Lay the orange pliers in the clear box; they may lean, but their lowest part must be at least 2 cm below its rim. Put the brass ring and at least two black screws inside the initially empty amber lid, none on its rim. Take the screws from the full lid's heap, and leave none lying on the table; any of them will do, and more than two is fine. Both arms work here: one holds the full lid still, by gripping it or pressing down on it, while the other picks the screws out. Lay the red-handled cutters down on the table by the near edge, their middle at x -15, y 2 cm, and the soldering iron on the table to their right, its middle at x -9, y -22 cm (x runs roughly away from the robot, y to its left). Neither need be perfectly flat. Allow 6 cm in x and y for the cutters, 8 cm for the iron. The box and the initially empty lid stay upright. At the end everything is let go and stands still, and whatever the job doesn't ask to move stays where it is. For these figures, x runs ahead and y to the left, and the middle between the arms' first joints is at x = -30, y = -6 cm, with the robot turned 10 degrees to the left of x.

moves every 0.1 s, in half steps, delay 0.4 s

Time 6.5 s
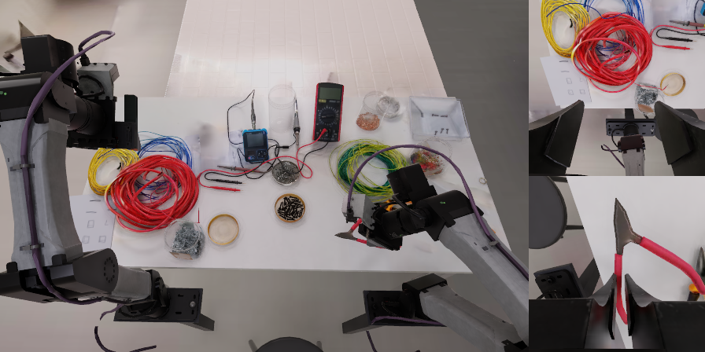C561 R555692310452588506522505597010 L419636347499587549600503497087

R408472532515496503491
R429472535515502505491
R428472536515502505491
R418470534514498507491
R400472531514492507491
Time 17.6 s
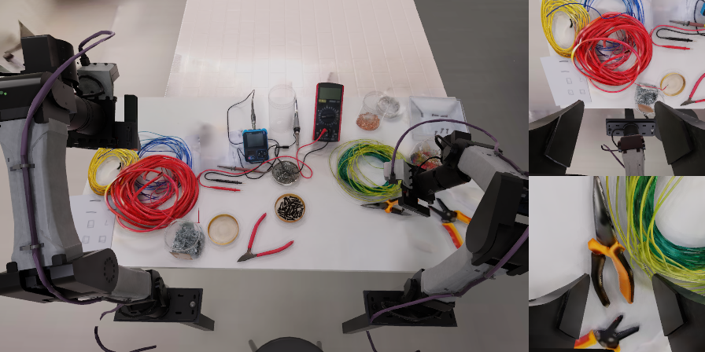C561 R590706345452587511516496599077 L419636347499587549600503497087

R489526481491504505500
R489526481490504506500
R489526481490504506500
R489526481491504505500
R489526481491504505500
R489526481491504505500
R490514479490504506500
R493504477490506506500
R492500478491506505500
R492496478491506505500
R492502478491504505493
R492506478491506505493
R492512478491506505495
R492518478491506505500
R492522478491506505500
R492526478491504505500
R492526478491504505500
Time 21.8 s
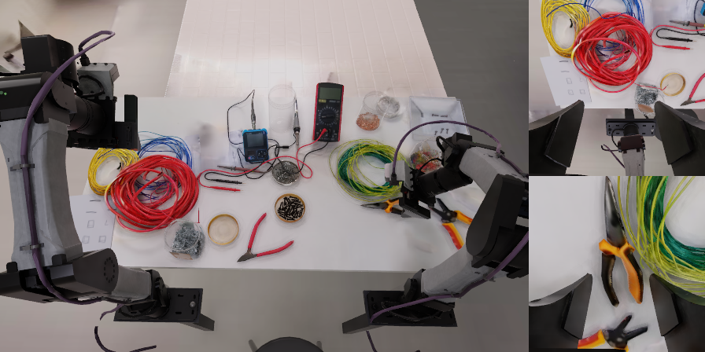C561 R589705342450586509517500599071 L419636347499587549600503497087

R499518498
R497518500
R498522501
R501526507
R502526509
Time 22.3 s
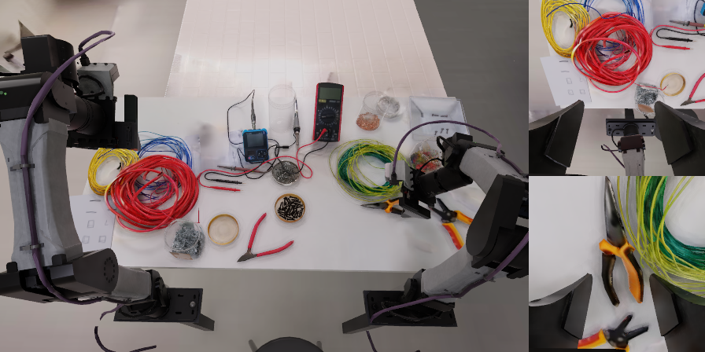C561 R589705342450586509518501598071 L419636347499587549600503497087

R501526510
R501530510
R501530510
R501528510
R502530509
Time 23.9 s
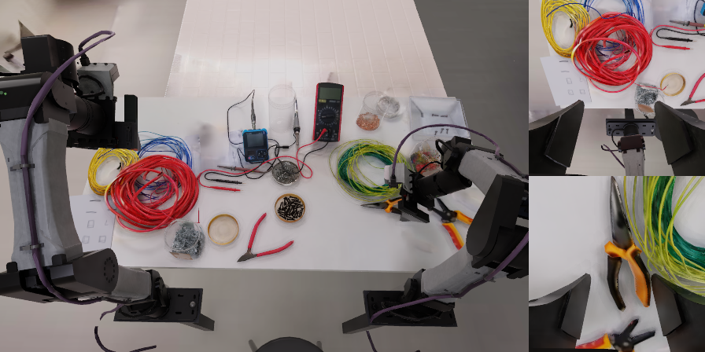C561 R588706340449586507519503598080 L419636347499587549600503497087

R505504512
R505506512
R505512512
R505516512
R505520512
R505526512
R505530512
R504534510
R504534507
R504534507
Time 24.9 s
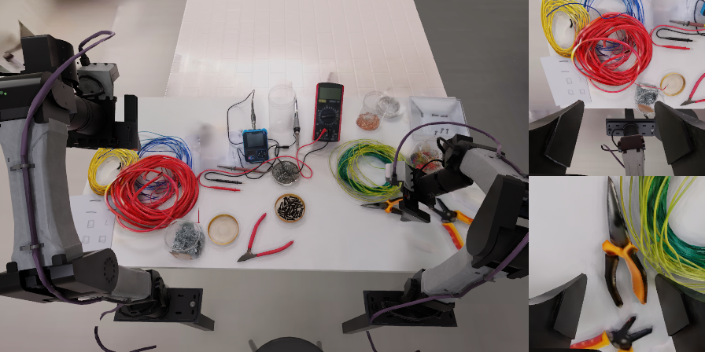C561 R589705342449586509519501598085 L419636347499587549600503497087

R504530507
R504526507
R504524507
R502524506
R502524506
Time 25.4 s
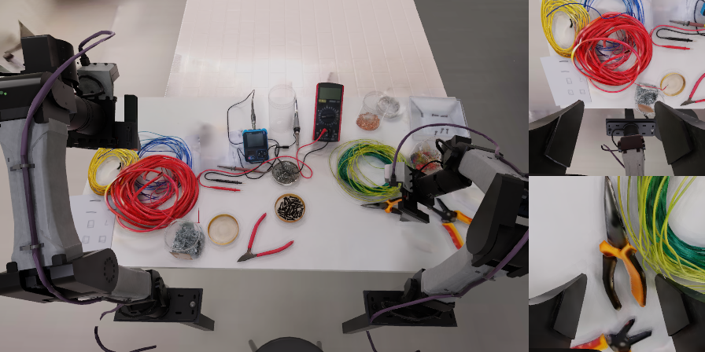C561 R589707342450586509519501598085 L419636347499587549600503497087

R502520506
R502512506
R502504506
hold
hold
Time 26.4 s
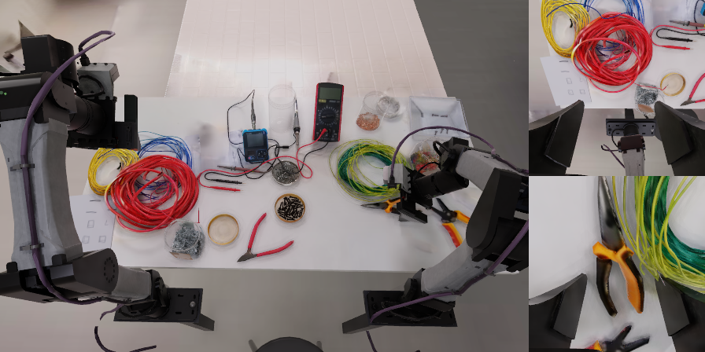C561 R589710343450586510518500598085 L419636347499587549600503497087

R503500500499500498460
R503500500499500498460
R503500500499500498460
R502482499
R502466496
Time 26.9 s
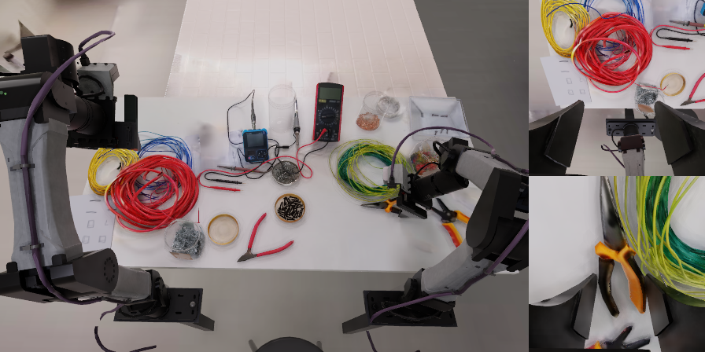C561 R589710343449586509518500598059 L419636347499587549600503497087

R502444493500506500490
R500426494503514500490
R499412498507528499490
R498406501508542501490
R502408506510552502490
R504414510510558505490
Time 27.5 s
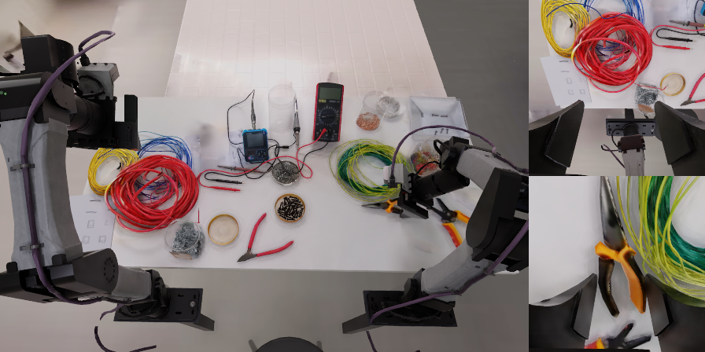C561 R590707342450586508518502598059 L419636347499587549600503497087

R506422516508562506490
R510426523511564506490
R516430537514564504490
R522432550520564501490
R528434560521564500490
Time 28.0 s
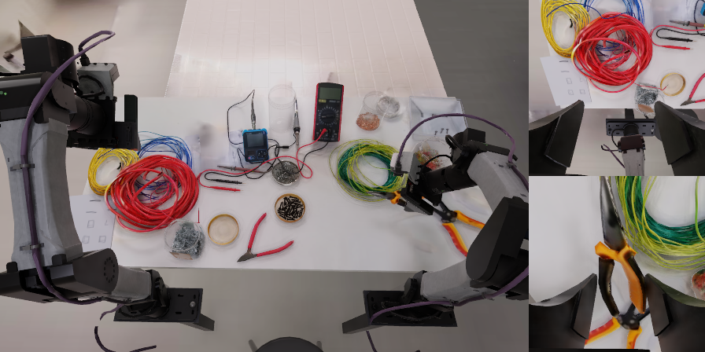C561 R590695342455586523542498591059 L419636347499587549600503497087

R532434570524566497490
R536436578527566498490
R541434587529566496490
R541432596533564495490
R544434605534564494490
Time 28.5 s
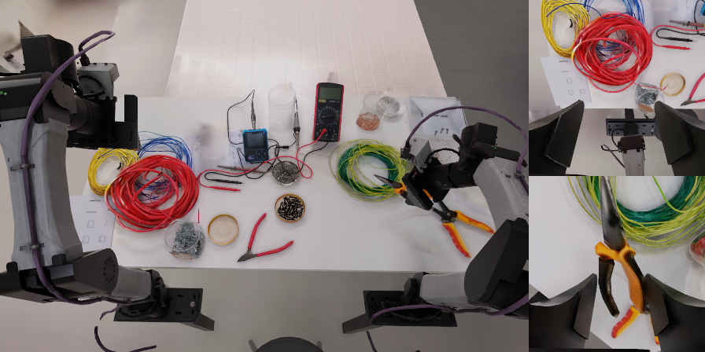C561 R593690344465586536572500570059 L419636347499587549600503497087

R546440608533564495490
R549446611531564497490
R552448611533564495490
R552444611534564494490
R553440613534566494490
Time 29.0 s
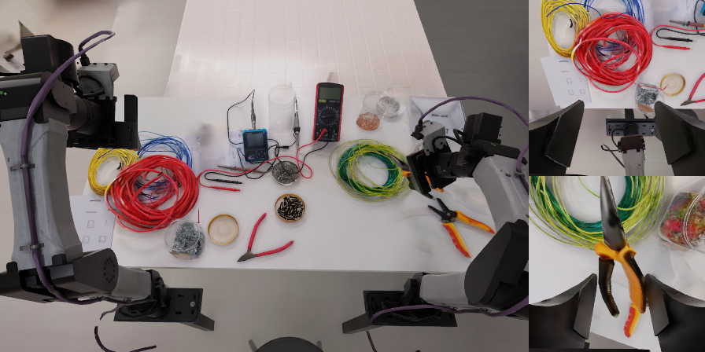C561 R598687354483585549592495540059 L419636347499587549600503497087

R554436614536566493490
R554436614536566493490
R554436612537566491490
R554436612537566491490
R555434609537568491490
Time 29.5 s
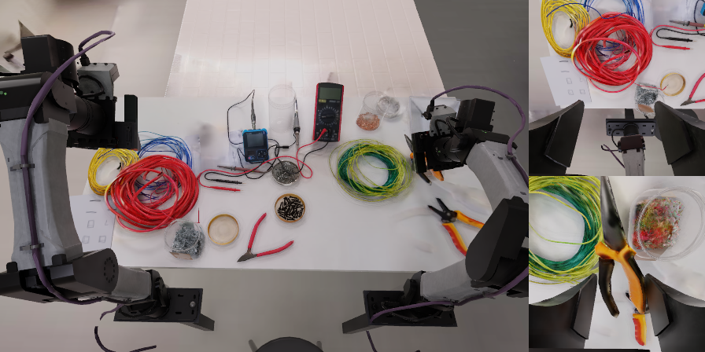C561 R605687367503584554600493506059 L419636347499587549600503497087

R555434609537568491490
R555434606537568491490
R555434600537568491490
R554438593536568493490
R552442585532568494490
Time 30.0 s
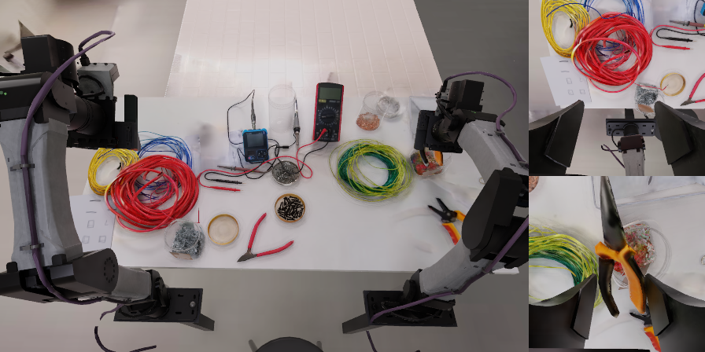C561 R612686381525581553595489472059 L419636347499587549600503497087

R551446580529568494490
R549448574526568493490
R546452568526568493490
R545458561523566493490
R543464553522564492490
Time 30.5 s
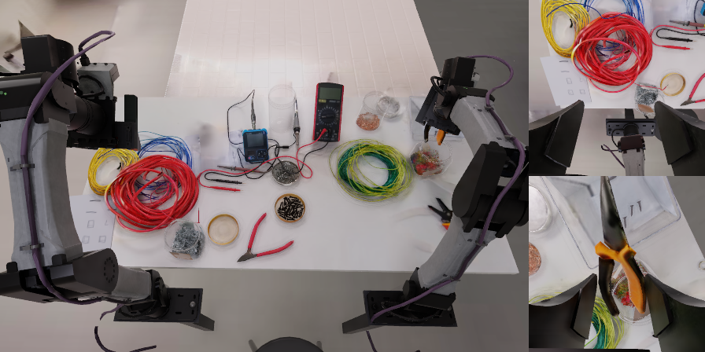C561 R621683397545575548579491439059 L419636347499587549600503497087

R544480554522548492490
R544494554521532490490
R541508547518520490490
R539512545519516489490
R533514538518514490490
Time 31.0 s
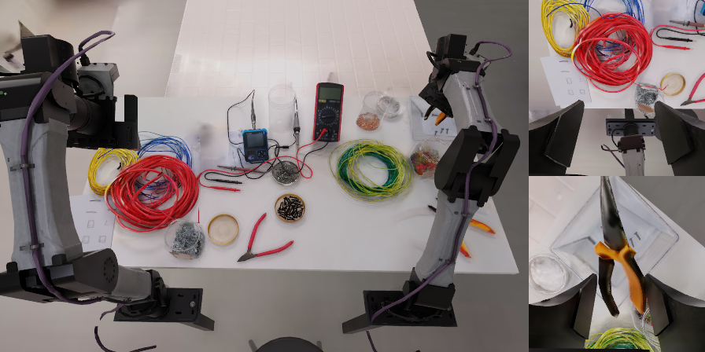C561 R627683411560572536555496417059 L419636347499587549600503497087

R534506542521512490490
R534488542525512489490
R533480541525512489490
R533474538523512490490
R530478535521512490490
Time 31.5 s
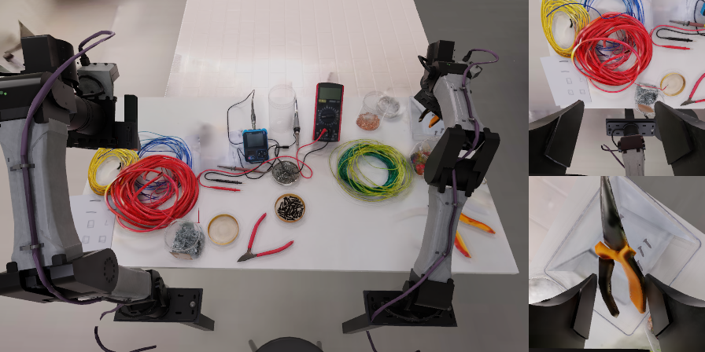C561 R629694415561573531552493415059 L419636347499587549600503497087

R528482532521512490490
R525478526519512491490
R527474525521510490490
R525478526521510490490
R525482526521510490490
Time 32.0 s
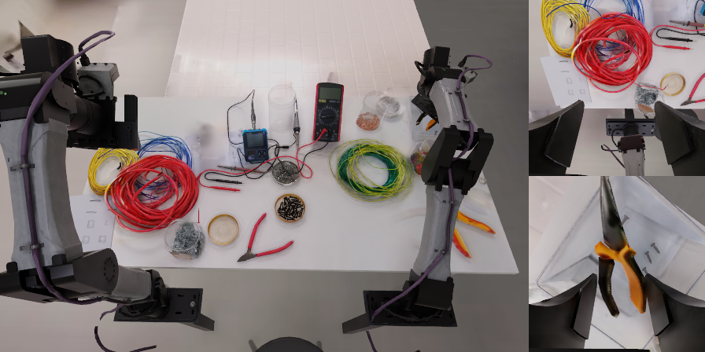C561 R630700417561573531552493415059 L419636347499587549600503497087

R524486522519510491490
R524486519516510491490
R522484516516510491490
R520482514515510493490
R520480514515510493490
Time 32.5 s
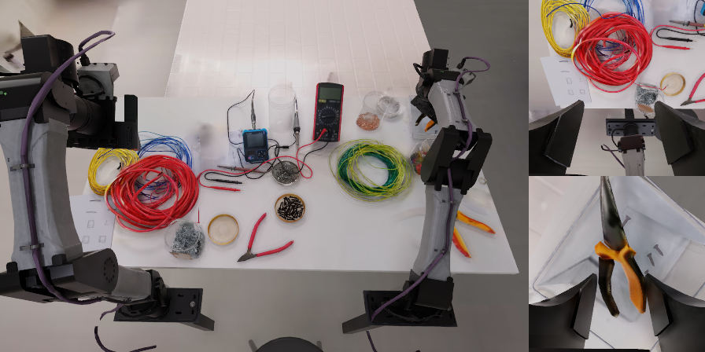C561 R630702418561573531552494415059 L419636347499587549600503497087

R519478510513510494490
R519478510513510494490
R519480510513508494490
R516480510510506494490
R512478508507504496490
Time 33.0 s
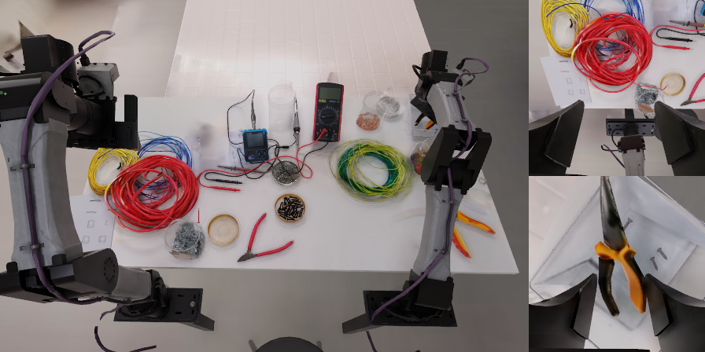C561 R631703419562572532551495414059 L419636347499587549600503497087

R508476503506502498490
R504478505
R502478506
R500480506
R497480505
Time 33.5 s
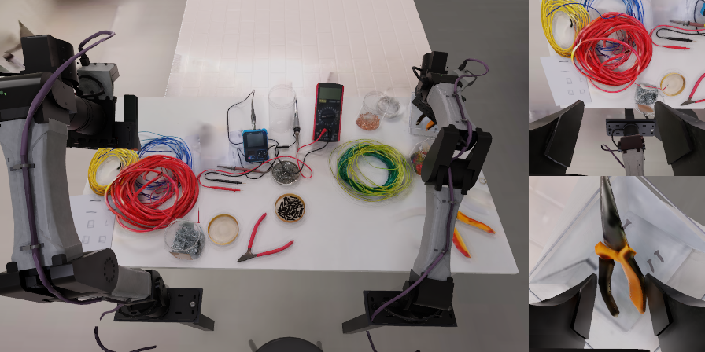C561 R633703419564569532548496412059 L419636347499587549600503497087

R497480505
R497480505
R497480505
R497480505
R497482505
R497488505
R498494504
R498498504
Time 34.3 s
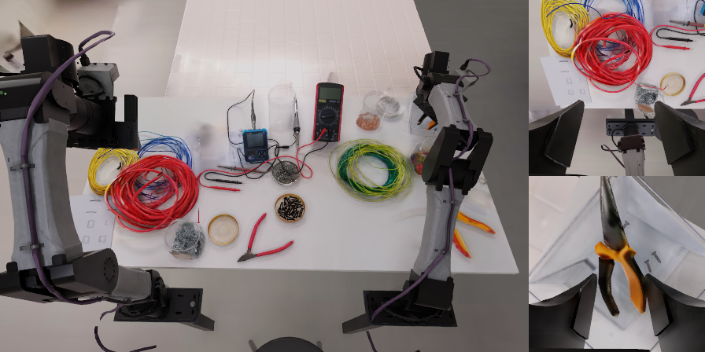C561 R634702419565569532547497412059 L419636347499587549600503497087

hold
hold
R499504498
R500508497
R500508497
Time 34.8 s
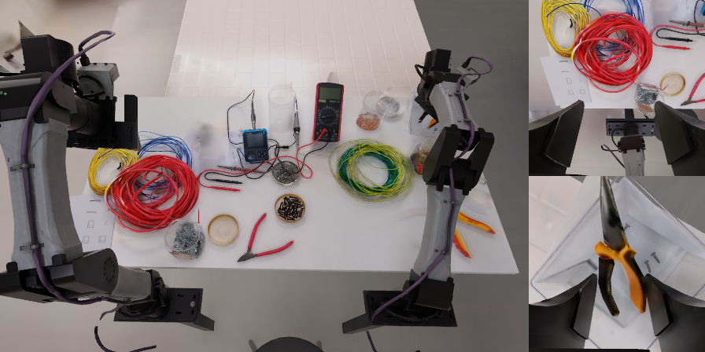C561 R634700420565568533547498412059 L419636347499587549600503497087

R503514500
R505520503
R508524503
R510528505
R510528505498500501514
R510528505497500500514
R508530503496500501513
R506538498493500501500
R505552490489500502500
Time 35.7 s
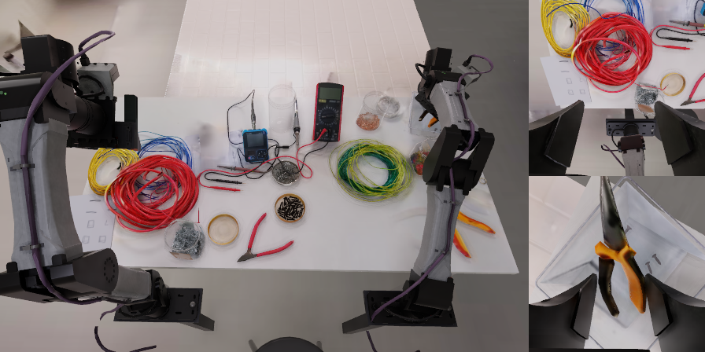C561 R634699420565567534547499412059 L419636347499587549600503497087

R504558489487498503500
R502558487487498503500
R499542487489500502500
R493522485490498504500
R486484483497502505500
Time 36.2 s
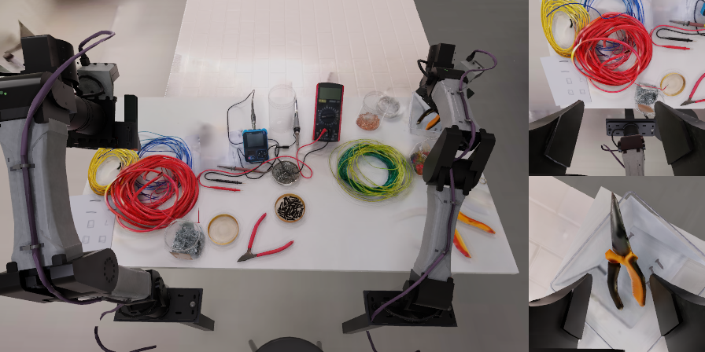C561 R634695422566565537547503412072 L419636347499587549600503497087

R483450480504504507500
R485424465507510518500
R488394452513514524500
R499382435512518532478
R510380423512520535478
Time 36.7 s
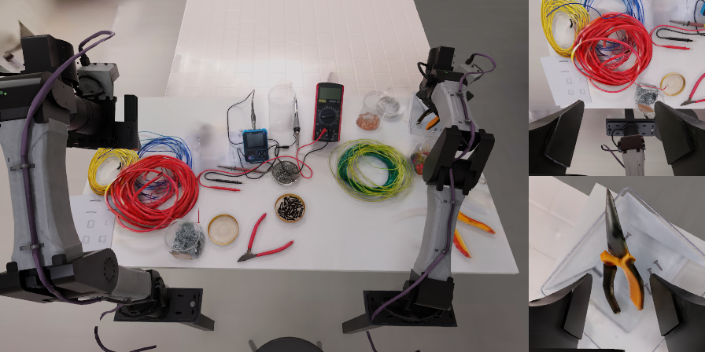C561 R635699421566567535547500412072 L419636347499587549600503497087

R503404436509514529486
R501438428499512533500
R498464422492510536500
R494472429491508532500
R501476422491510532500
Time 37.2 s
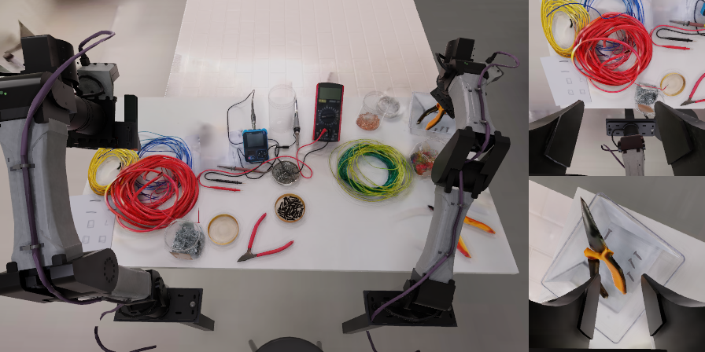C561 R639689413561573530538507408050 L419636347499587549600503497087

R506478415491512532500
R501474419495510531500
R503472412492512533500
R502474408490512535500
R496476422491510532500
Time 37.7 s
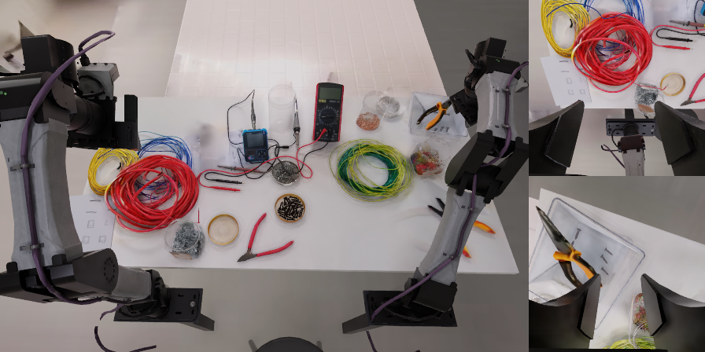C561 R644688401552583521530506405050 L419636347499587549600503497087

R497476420492510531500
R499476419495508531500
R503480412496510532500
R491476428498506525500
R488486431497506527500
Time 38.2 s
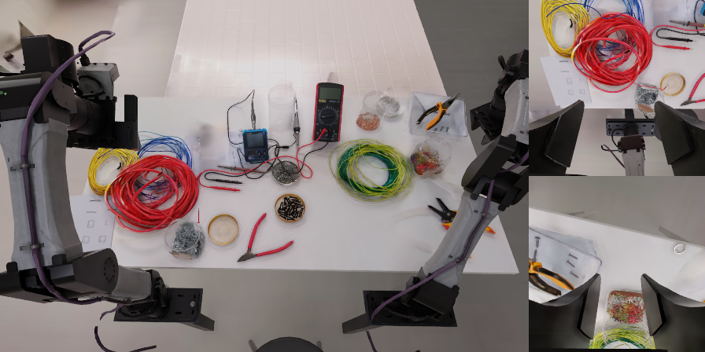C561 R653690385539592510519502402050 L419636347499587549600503497087

R485496434498506531500
R484500439498506531500
R484518439498508534500
R483528446496510532500
R472526461496506530500
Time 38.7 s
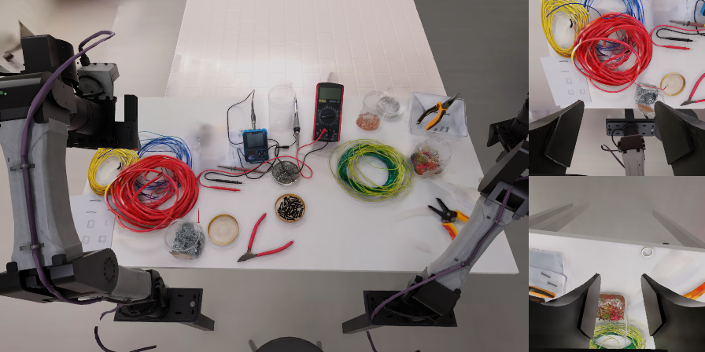C561 R659693373528596505511502401050 L419636347499587549600503497087

R469528479500504527500
R465534488498504525500
R467542489497504527500
R470544489495504525500
R471540491496506522500
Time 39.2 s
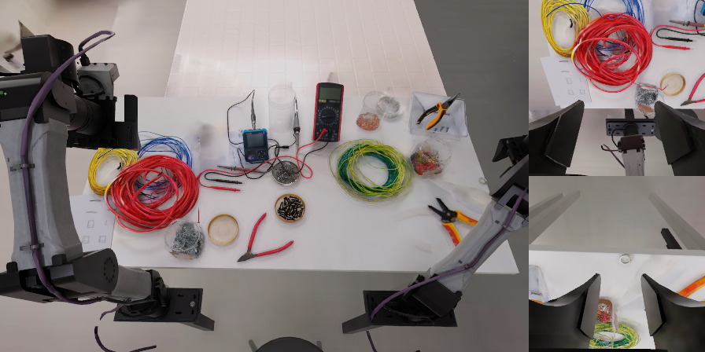C561 R663698365518598501503501400050 L419636347499587549600503497087

R472530492497506521500
R472524495497506518500
R473524497499506517500
R473526497499506517500
R473526497500506516500
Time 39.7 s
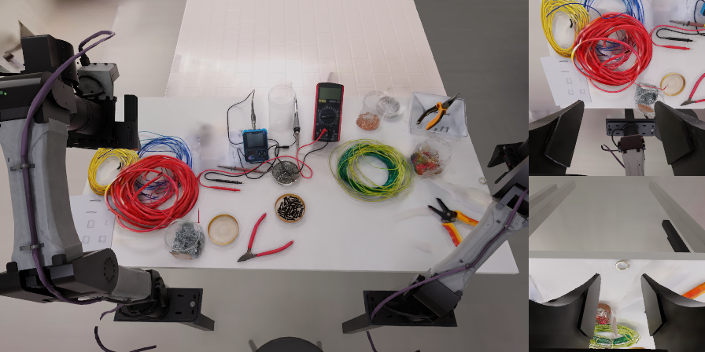C561 R662704363511599500502500400050 L419636347499587549600503497087

R473526494497506515500
R473522494497504515500
R475514495499504514500
R473510497499504514500
R472510495499504514500
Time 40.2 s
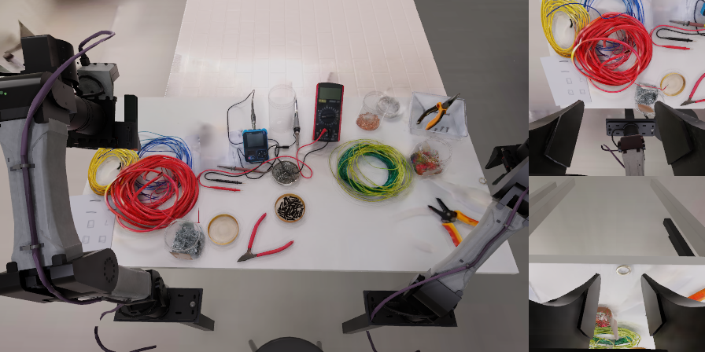C561 R662707363509600500501499400050 L419636347499587549600503497087

R472510495499504514500
R475508493498504513500
R482504494498504510500
R486502493497504505500
R488502492497502505500
